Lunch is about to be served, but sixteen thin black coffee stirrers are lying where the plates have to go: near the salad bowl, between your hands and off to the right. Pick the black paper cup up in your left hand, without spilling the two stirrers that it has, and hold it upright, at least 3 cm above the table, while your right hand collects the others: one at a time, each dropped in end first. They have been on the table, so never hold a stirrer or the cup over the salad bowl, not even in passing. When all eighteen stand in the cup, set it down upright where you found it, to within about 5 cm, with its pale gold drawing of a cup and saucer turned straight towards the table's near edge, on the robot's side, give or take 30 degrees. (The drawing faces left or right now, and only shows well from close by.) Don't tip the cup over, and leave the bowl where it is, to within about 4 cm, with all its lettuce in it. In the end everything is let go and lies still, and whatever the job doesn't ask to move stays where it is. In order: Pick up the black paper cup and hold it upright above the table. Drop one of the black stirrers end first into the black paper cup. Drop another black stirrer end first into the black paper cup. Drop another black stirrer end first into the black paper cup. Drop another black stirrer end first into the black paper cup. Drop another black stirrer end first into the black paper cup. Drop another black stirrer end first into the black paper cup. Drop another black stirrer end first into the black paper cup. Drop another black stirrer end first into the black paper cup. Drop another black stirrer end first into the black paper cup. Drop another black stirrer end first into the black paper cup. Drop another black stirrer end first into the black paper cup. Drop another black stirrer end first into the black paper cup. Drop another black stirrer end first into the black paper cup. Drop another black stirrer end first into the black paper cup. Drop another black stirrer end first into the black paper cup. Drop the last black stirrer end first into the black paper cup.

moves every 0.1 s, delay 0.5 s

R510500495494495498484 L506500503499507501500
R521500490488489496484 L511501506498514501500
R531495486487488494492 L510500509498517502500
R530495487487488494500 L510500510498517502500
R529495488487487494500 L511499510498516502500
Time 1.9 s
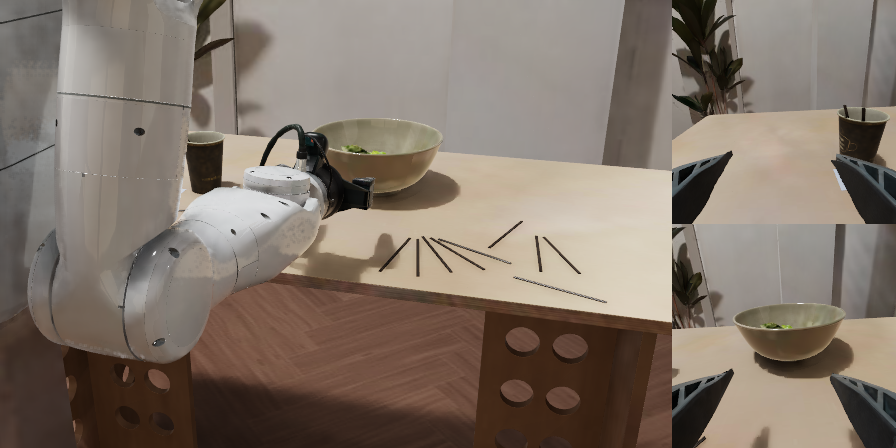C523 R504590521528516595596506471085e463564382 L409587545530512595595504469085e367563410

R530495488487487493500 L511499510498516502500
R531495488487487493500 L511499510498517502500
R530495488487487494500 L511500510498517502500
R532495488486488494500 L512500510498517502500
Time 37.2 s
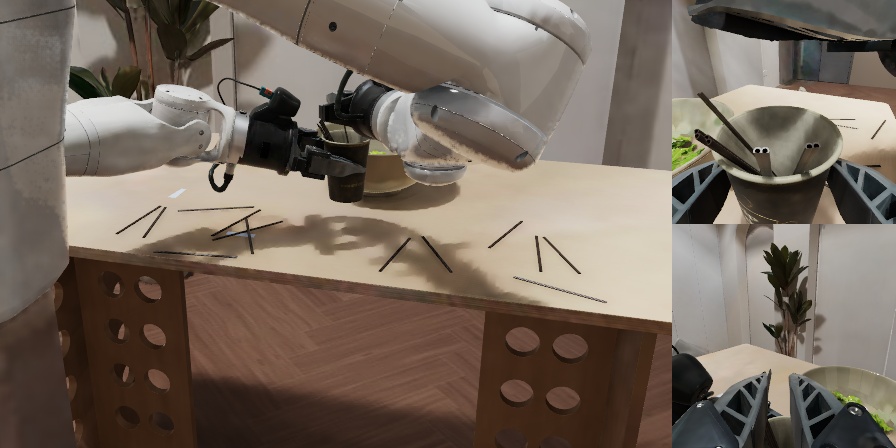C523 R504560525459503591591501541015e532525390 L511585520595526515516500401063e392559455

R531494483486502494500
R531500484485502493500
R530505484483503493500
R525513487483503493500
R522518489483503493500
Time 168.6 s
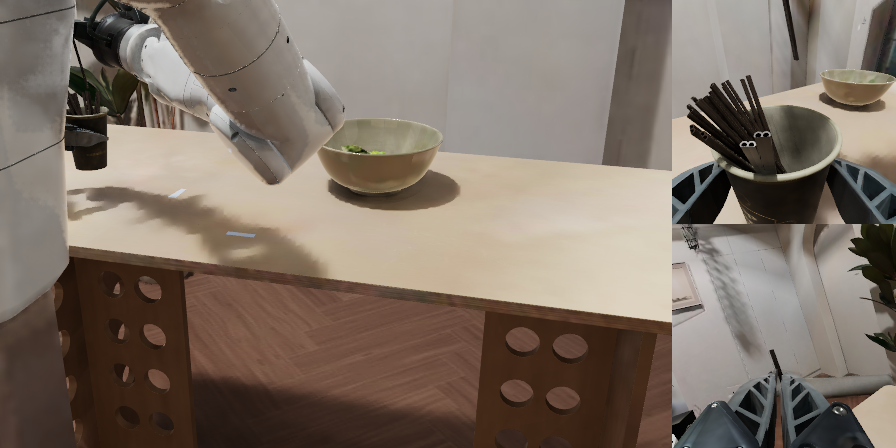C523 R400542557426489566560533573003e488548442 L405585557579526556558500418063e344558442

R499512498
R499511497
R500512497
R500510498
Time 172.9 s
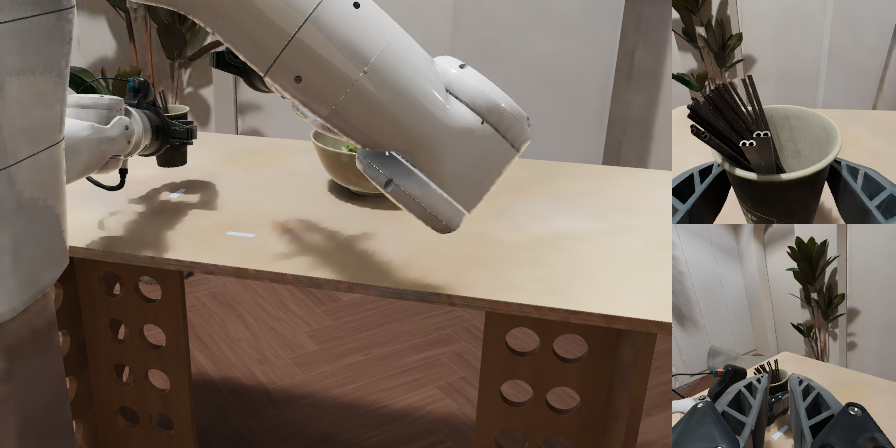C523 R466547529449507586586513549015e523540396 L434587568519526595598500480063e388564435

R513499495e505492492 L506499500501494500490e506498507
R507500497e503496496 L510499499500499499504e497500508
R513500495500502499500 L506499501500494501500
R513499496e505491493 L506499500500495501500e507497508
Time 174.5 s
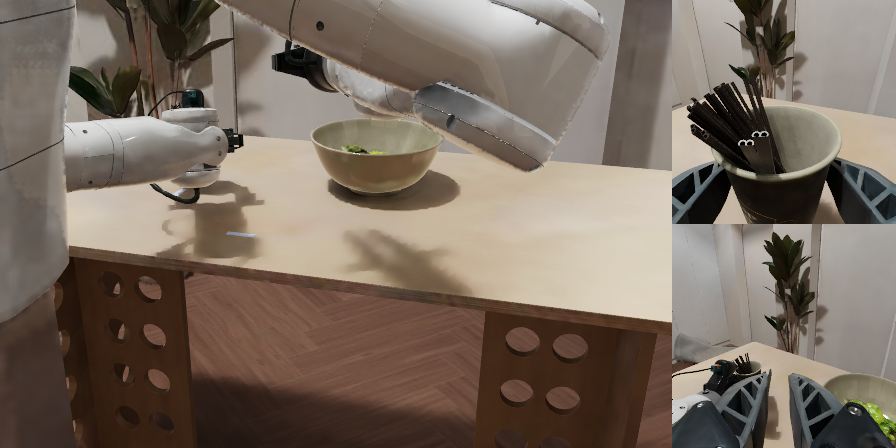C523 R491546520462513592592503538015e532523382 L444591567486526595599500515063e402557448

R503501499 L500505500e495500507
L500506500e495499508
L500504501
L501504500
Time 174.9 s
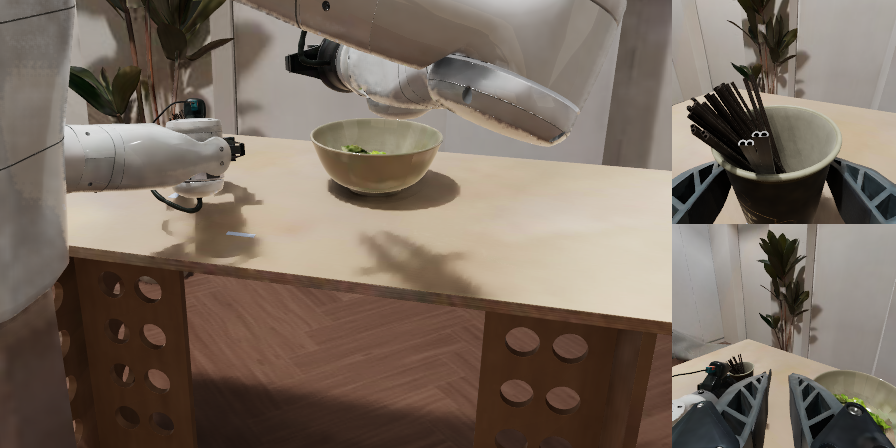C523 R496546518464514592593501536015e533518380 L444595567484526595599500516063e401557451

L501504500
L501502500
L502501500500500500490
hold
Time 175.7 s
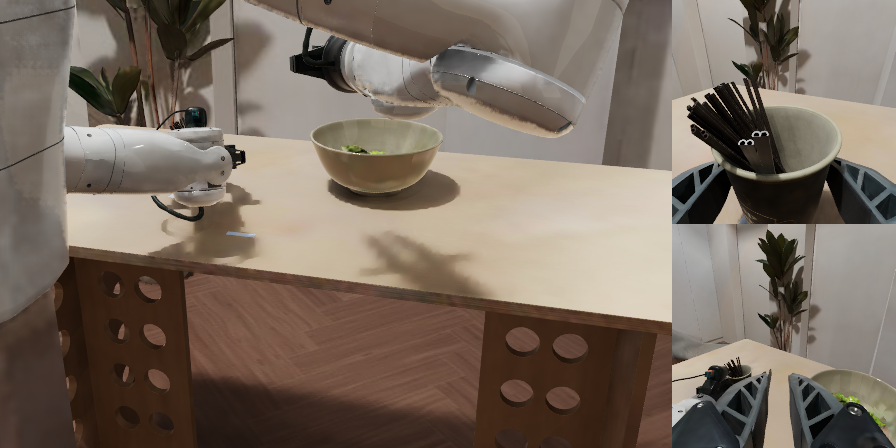C523 R497546518465514593594500535015e534517379 L444598567484526595599500517063e401556453

hold
L500501500499500500523
L500500500500500500523
L500499500500500500515
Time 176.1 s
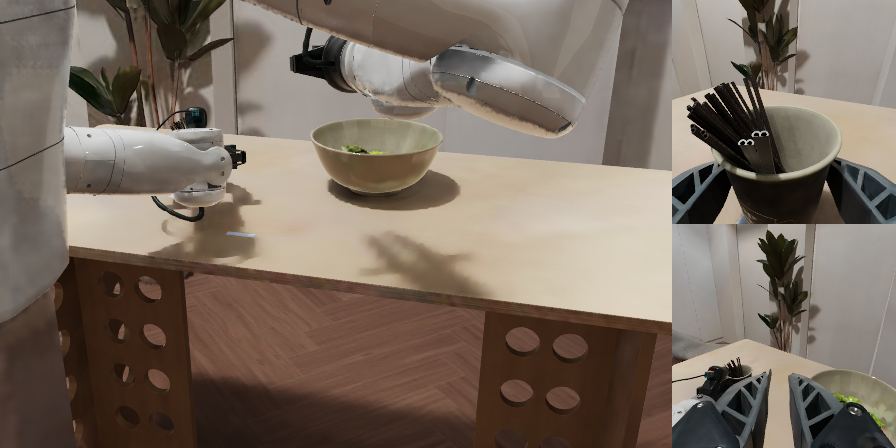C523 R497546518465514593594500535015e534517379 L444598567485526595599500516063e401556453

hold
hold
hold
hold
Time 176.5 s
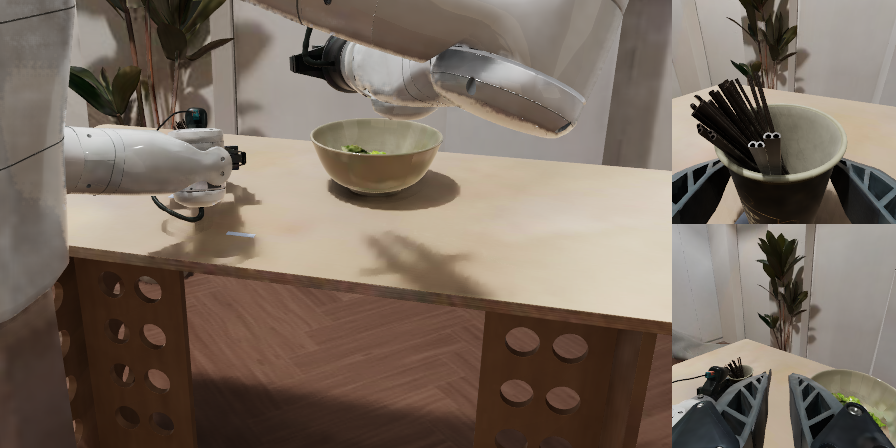C523 R497546518465514593594500535015e534517379 L444598567485526595599500516076e401556453

L502495488500503500500
L505491474500506500500
L506492466500508500500
L506493465500509500500
L506486464500510499500
L507480463500511499500
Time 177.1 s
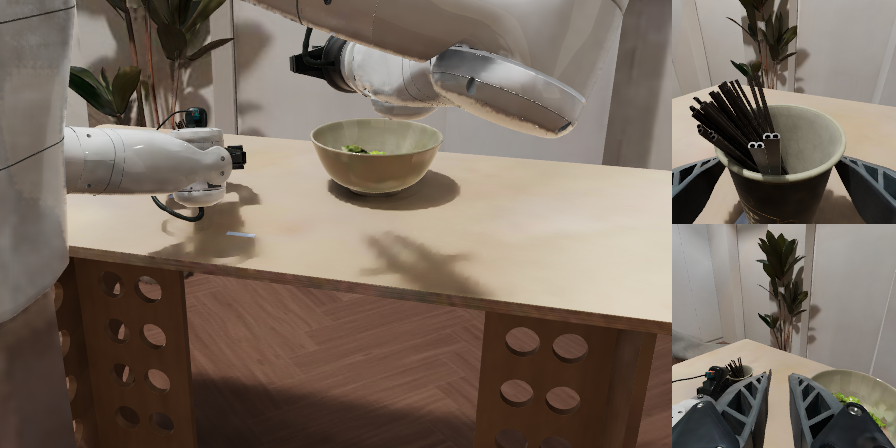C523 R497546518465514593594500535015e534517379 L444597567485526595599500515084e400557452

L506465467500512500500
L505454471500513500500
L503467484501507499500
L500490494
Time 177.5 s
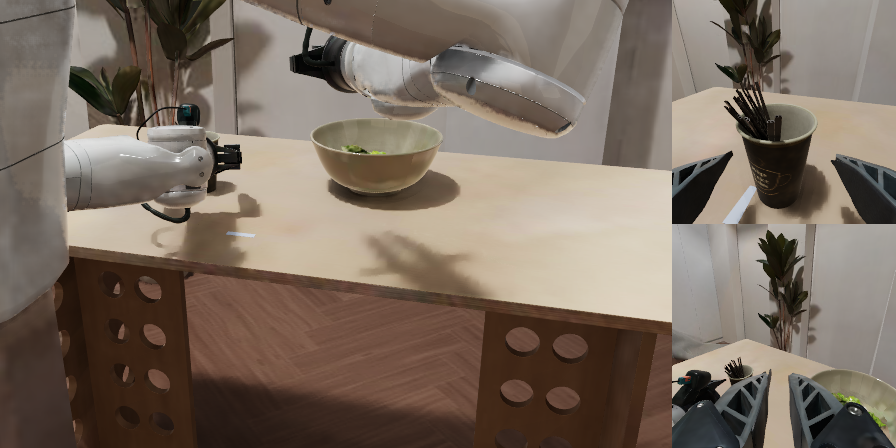C523 R497546518465514593594500535015e534517379 L447593554496526597600500504084e391563441

hold
hold
hold
hold
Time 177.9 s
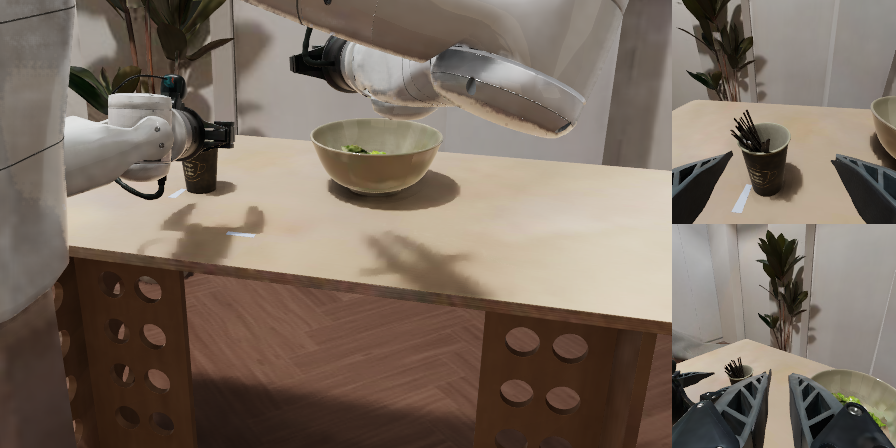C523 R497546518465514593594500535015e534517379 L449579543512526596599501488084e381566431

hold
hold
hold
hold
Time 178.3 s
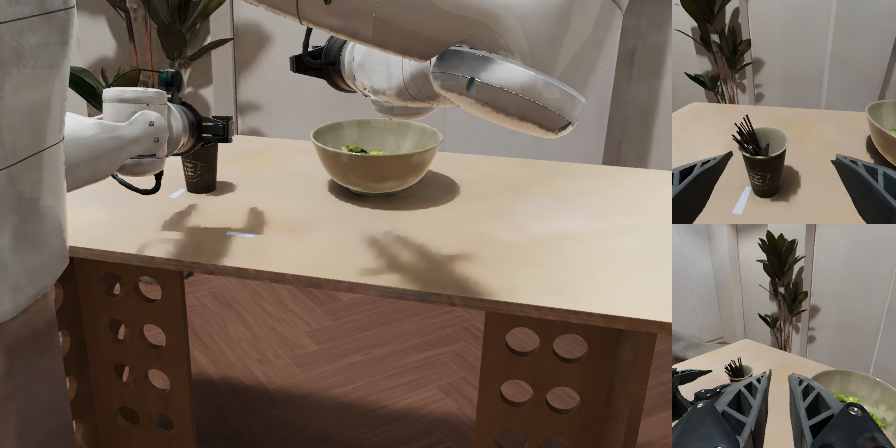C523 R497546518465514593594500535015e534517379 L449578542513526596599500487084e380566431

hold
hold
hold
hold
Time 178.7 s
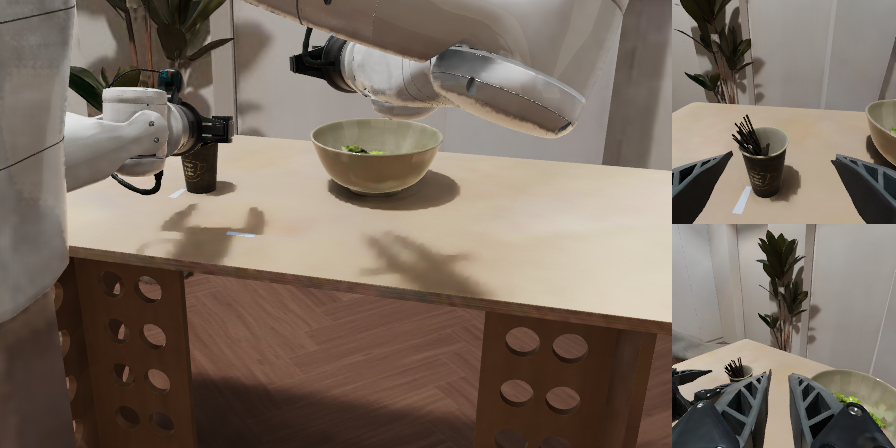C523 R497546518465514593594500535015e534517379 L449578542512526596599500487084e380566431

hold
hold
hold
hold
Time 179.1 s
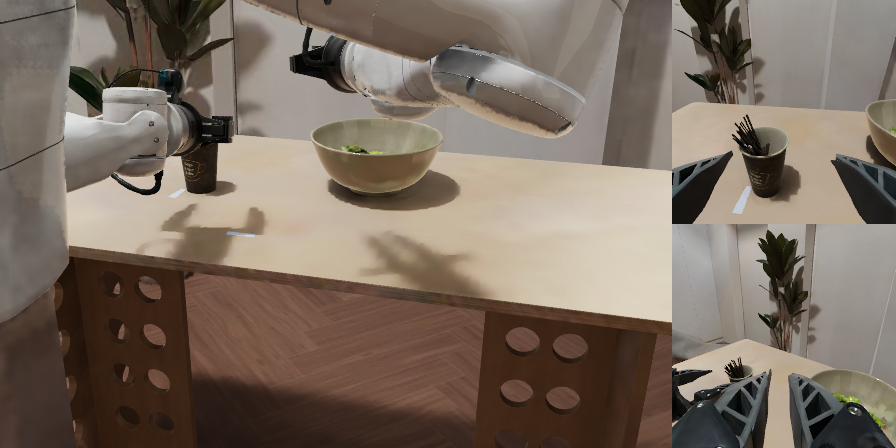C523 R497546518465514593594500535015e534517379 L449578542512526596599500487084e380566431

done
